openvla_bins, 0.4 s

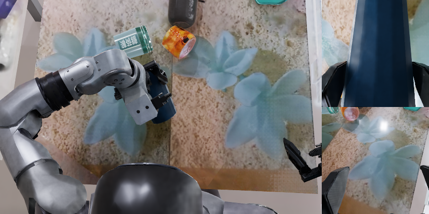R 268 50 710, -29 -57 77, 94 -33 11, 81. L -25 -40 835, 32 18 93, -89 40 23, 70. Camera 897, 0 -26 -97

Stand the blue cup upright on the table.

128 128 128 128 128 128 255 141 127 121 160 135 152 91
